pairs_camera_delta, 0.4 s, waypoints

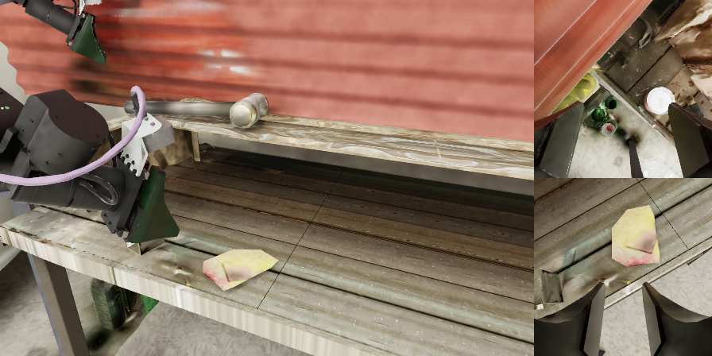R -148 62 526, 67 17 72, 61 42 -67, 38. L -460 -338 997, 79 37 49, 35 39 -85, 87. Camera 408, 0 -91 -41

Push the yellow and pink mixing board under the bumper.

R: position x=+36 y=+85 z=+32 rotation rx=+7.2 ry=-0.8 rz=-17.0 grip=-1
